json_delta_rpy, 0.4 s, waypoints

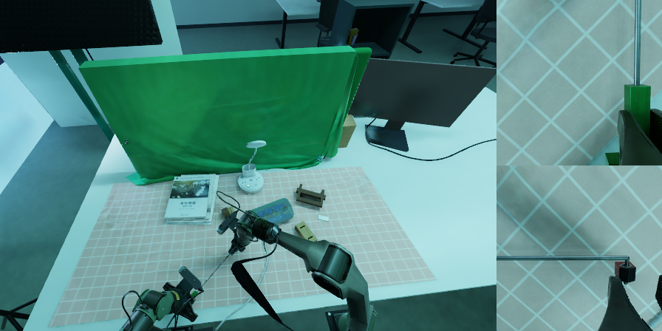R 283 44 91, 11 12 -99, 72 -70 0, 31. L 112 235 66, 19 -18 -96, -70 -72 0, 14. Camera -42 31 916, 66 -4 -75, -8 -100 -2

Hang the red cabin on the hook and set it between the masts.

{"right": {"position": {"x": 27.3, "y": -54.6, "z": 25.8}, "rotation": {"roll": 7.0, "pitch": 3.1, "yaw": -12.3}, "grip": 0.45}, "left": {"position": {"x": -0.1, "y": 0.0, "z": 0.1}, "grip": 0.00}}
